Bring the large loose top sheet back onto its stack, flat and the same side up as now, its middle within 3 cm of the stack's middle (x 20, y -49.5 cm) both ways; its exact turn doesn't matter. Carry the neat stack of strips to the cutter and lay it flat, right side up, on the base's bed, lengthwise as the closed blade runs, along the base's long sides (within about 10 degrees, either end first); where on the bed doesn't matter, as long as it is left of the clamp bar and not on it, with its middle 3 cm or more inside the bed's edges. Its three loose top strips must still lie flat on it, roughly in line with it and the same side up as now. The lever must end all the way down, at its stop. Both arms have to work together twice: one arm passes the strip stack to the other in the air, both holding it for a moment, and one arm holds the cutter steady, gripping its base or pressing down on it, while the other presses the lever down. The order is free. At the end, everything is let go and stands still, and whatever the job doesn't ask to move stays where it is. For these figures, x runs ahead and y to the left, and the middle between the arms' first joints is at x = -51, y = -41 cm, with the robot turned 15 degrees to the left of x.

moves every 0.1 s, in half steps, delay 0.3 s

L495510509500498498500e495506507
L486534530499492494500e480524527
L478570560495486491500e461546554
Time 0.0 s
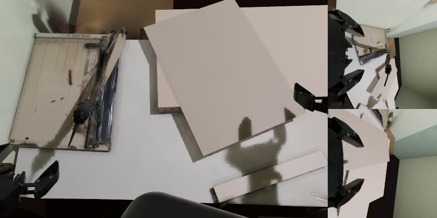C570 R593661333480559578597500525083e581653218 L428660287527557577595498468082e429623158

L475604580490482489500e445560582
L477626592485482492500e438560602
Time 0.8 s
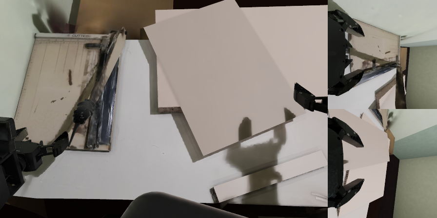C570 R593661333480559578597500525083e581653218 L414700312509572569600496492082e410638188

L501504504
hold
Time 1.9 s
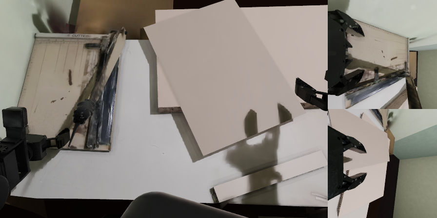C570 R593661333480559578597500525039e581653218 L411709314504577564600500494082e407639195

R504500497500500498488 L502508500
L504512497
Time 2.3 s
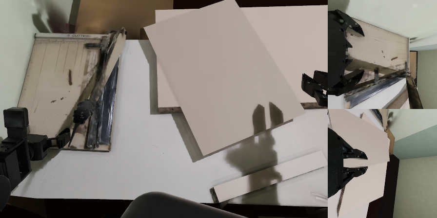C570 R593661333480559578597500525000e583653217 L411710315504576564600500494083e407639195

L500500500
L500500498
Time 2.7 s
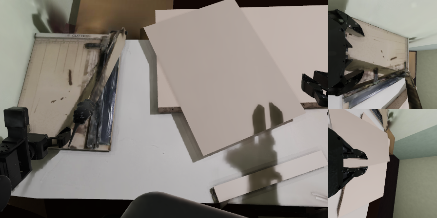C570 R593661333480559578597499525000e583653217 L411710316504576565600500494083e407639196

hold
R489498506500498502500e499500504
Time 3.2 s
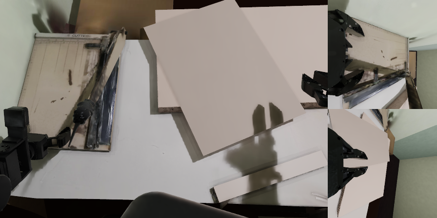C570 R593661333480559578597499525000e583653217 L411710316504576565600500494083e407639196

R324448569517466508500e489494554
R293438563519462505500e487490562
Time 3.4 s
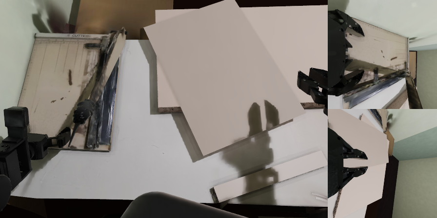C570 R587660336477557579596500528000e583653219 L411710316504576565600500494083e407639196

R265428549521458507500e483486569
R243420526521454507500e480482575
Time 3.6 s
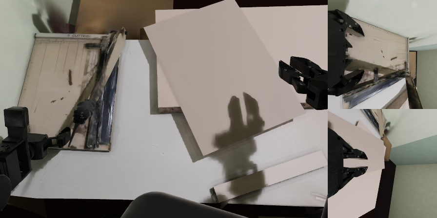C570 R568654345465551579592501540000e582652225 L411710316504576565600500494083e407639196

R237422497519454505500e481476577
R241428466515454504500e481472577
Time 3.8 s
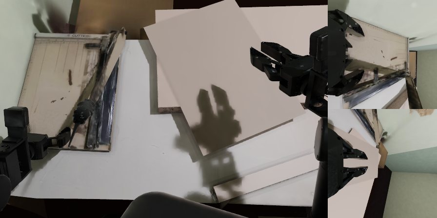C570 R551649349456546577587500550000e581651230 L411710316504576565600500494083e407639196

R253442438512456502500e480468575
R276458416510458499500e481466569
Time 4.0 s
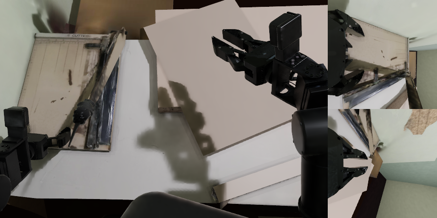C570 R525641351443540572578498562000e579649237 L411710316504576565600500494083e407639196

R304482398507462495500e483464563
R336498394505466493500e486464557
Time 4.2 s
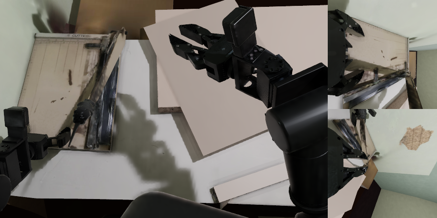C570 R500634346432535564568496574000e577647245 L411710316504576565600500494083e407639196

R368516397501470490500e487464550
R402526409500478488500e488468544
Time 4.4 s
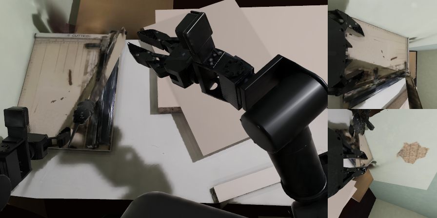C570 R474630335422534553554493584000e575642253 L411710316504576565600500494083e407639196

R429526425501484490500e491472534
R451524442499486492500e493480523
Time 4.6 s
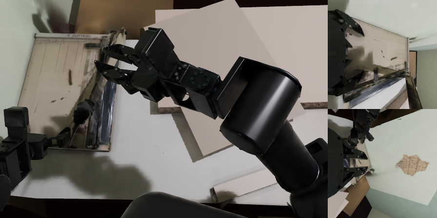C570 R460632324418536544545492589000e574639258 L411710316504576565600500494083e407639196

R473516467499492494500e496488515
R488506488e497494506
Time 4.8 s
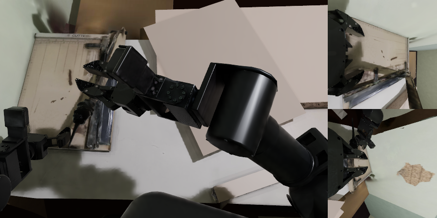C570 R454634318417539541541491591000e574637260 L411710316504576565600500494083e407639196

R495500497
hold
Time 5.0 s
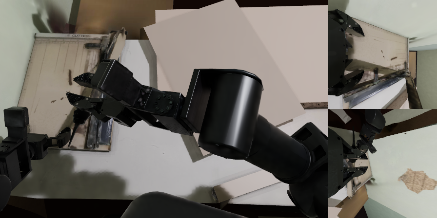C570 R450637312417541537536490593000e573635263 L411710316504576565600500494083e407639196

hold
hold
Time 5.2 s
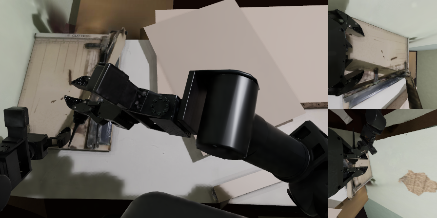C570 R449637312417542537536490593000e573635263 L411710316504576565600500494083e407639196

R497514490 L500504500
R497528482 L500506500
R500552468500496500500 L500506500
R499560462e533512479 L502506500
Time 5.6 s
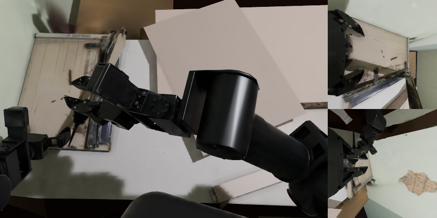C570 R449637311417541537536490593000e573635262 L411710316504576565600500494083e407639196

R502574453496494499500 L502506500
R502574453494492499500 L502506498
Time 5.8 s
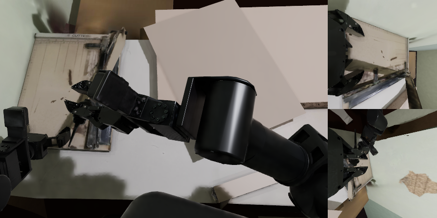C570 R449640310416541537536489593000e574636261 L410710316504576565600500494083e407639196

R504574457494492499500 L502506498
R504576459494492499500 L502506498
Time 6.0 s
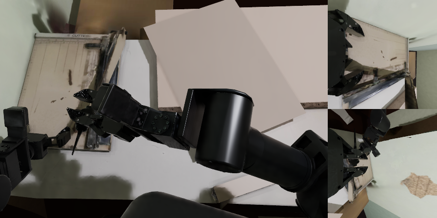C570 R449646307416540536535489593000e578637259 L410710316504576565600500494083e407639196

R505576461496492499500 L502506498
R507578463496492499500 L502506498
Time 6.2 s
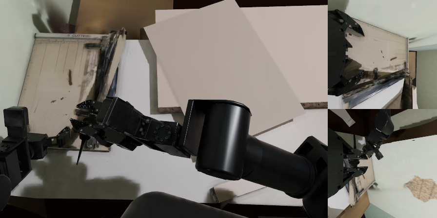C570 R449652303415540533532491594000e580638256 L410710316504576565600500494083e407639196

R507580467494490499500 L502506498
R508582469494492499500 L502506498
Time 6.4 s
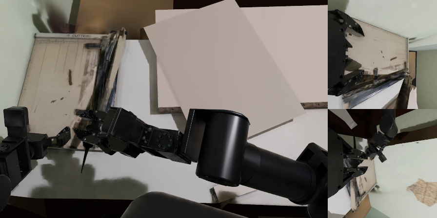C570 R449660299414541530529492595000e583640253 L410710316504576565600500494083e407639196

R509582475494492499500 L502506498
R509582475494492497500 L502506498
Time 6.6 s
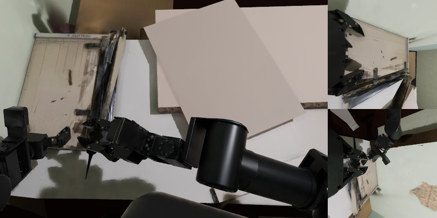C570 R450667295413541526526493596000e585641251 L410710316504576565600500494083e407639196

R511584480495494497500 L502506498
R512584482496494499500 L502506498
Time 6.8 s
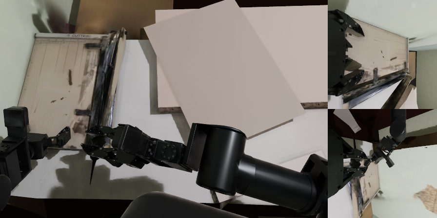C570 R450672293412541524524495597000e586641249 L410710316504576565600500494083e407639196

R510556488496496499500 L502506498
R509552493497496496500 L502506498
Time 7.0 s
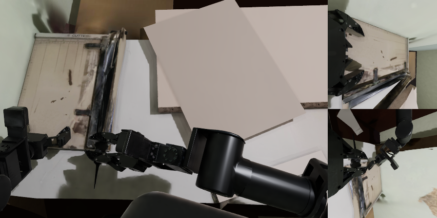C570 R451681291411541521521496598000e587642247 L410710316504576565600500494083e407639196

R505546495498496498500 L502506498
R507554493498496498500 L502506498
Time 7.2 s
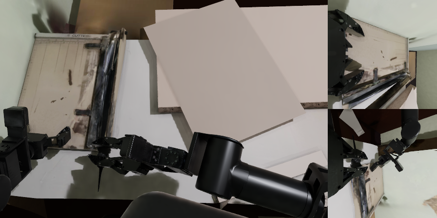C570 R451686290411541519519497598000e587643246 L410710316504576565600500494083e407639196

R505534495 L502506498
R504530497 L502506498
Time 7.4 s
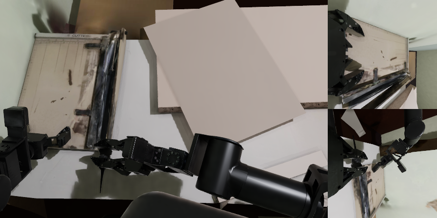C570 R452691289411542517518498598000e586644246 L410710316504576565600500494083e407639196

R501528496498498498500 L502506498
R503530495 L502506498
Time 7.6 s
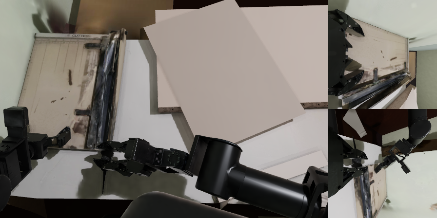C570 R452695289411542516517498599000e586644245 L410710316504576565600500494083e407639196

R503524495 L502506498
R503520495 L502506498
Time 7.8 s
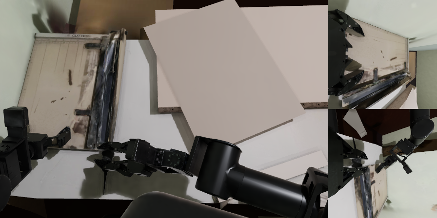C570 R452697289410542515516498599000e585644245 L410710316504576565600500494083e407639196

R503520495500498500500 L502506498
R501518496 L502506498
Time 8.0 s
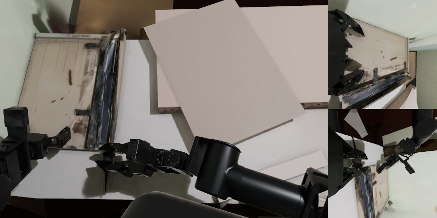C570 R452698289411542515516499599000e585645245 L410710316504576565600500494083e407639196

R501518496 L502506498
R503520495498498498500 L502506498
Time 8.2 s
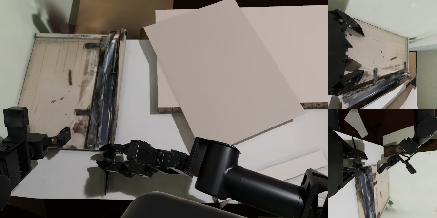C570 R453700289410542515516499599000e584645244 L410710316504576565600500494083e407639196

R505522495 L502506498
R507520495 L502506498
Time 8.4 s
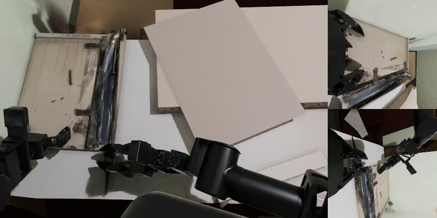C570 R452700289410541515515499599000e584645244 L410710316504576565600500494083e407639196

R510520497 L502506498
R510520497 L502506498
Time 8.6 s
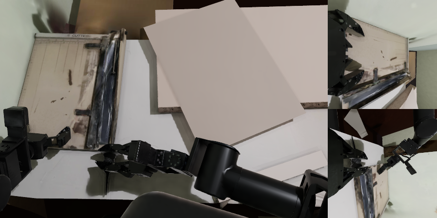C570 R452700288409540514515499599000e583645244 L410710316504576565600500494083e407639196

R510520497 L502506498
R510520497 L502506498
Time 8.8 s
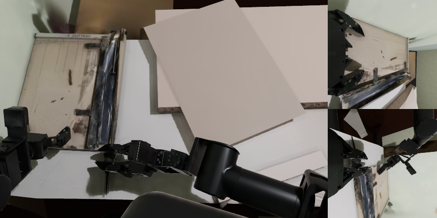C570 R452700288409540514514499599000e584645244 L410710316504576565600500494083e407639196

R510520497 L502506498
R510520497 L502506498
R510520497 L502506498
R508482499499500496540 L504478499500502500500
R506444501502498498540 L508450501
R523414503503494495540 L519420503502510500500
R536402501503492492540 L529412502502516500500
R553410501504490485538 L540416500502520502500
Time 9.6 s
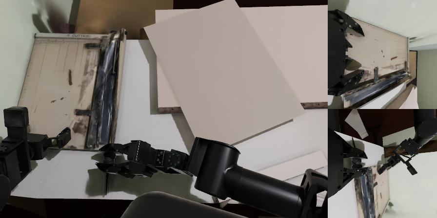C570 R453697288410542513514499599024e586644246 L411706315504576564600500493083e406639196

R554414498504490485528 L548420499502522502500
R558424498504490483515 L554428496502526500500
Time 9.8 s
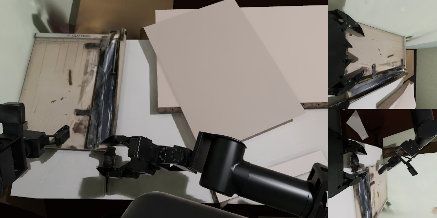C570 R457689288412545511512499599046e591640248 L414698315508576564599500488083e404637196

R562432497504488483506 L554430498502526500500
R560438498504488483500 L556436498500526500500
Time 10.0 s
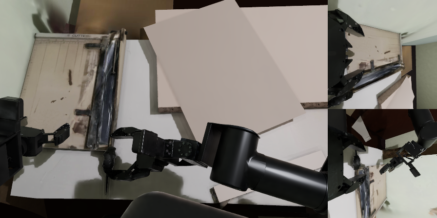C570 R463681287414550508508498600069e596635251 L419691314513577563598500480083e401635197

R561444500504490483500 L559436500502526500500
R535462501505494491500 L533460505502516502500
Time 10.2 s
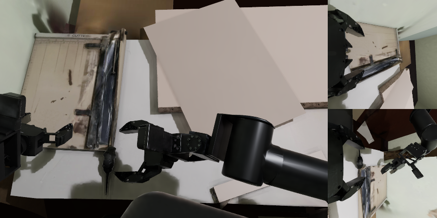C570 R469675286417556504503497600074e600630254 L425684313519577562596500471083e399633199

R511484505 L511482507e487488510
L503496504e492492503
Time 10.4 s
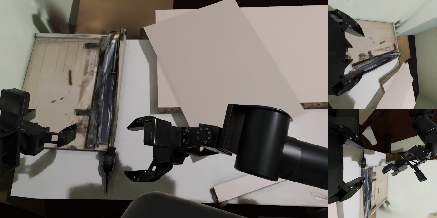C570 R475670286421561502500497600074e603626256 L431679313524577559593500463083e396632201

hold
hold
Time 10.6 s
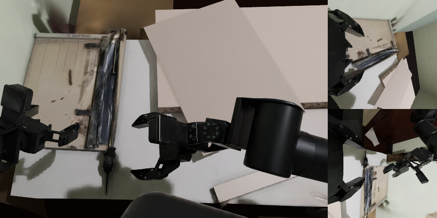C570 R476667286421561502499495600074e604624257 L432676313525577559592501460083e395631203

hold
hold
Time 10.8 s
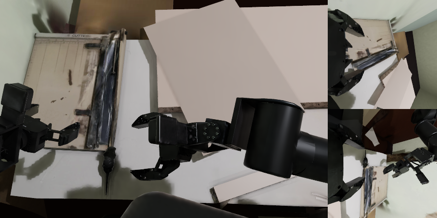C570 R476667286421561502499495600074e604624257 L432676313525577559592501460083e394630203

R509504507e504498497
R529510522500504500500e520496485
R558522542500506500500e538492468
R591534556502508500500e556486452
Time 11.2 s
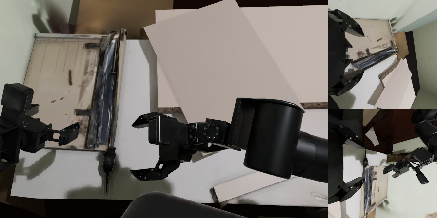C570 R477668286421561502499495600074e605624257 L432676313525577559592501460083e394630203

R623546559504508497500e568476438
R656558549507504491500e575466427
